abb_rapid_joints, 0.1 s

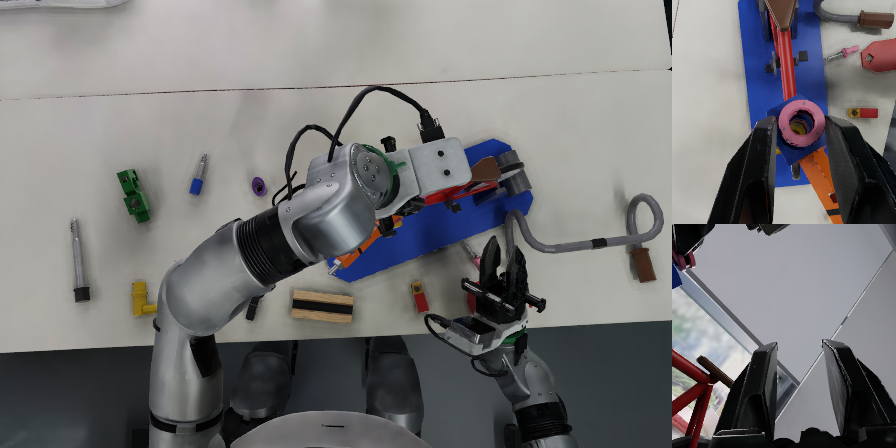R joints 9 -43 11 -5 -33 -30 -59, 249 -195 200, 72 15 67, -44 -65 62, 23. L joints -119 19 -65 34 -62 76 -44, 311 -86 222, 12 -47 -87, -96 -28 2, 23. Camera 176 -7 862, 15 2 -99, 3 -100 -1
T_ROB_R: MoveAbsJ [8.7,-43.4,11.3,-5.5,-32.6,-30.1,-59.5], vmax, fine, tool0;
T_ROB_R: g_MoveTo 23.4;
T_ROB_L: MoveAbsJ [-118.7,19.2,-64.7,33.8,-61.8,76.0,-43.7], vmax, fine, tool0;
T_ROB_L: g_MoveTo 23.1;

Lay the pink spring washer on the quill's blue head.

T_ROB_R: g_MoveTo 23.9;
T_ROB_L: MoveAbsJ [-118.0,19.7,-63.6,32.8,-62.5,76.0,-42.5], vmax, fine, tool0;
T_ROB_L: g_MoveTo 0.0;
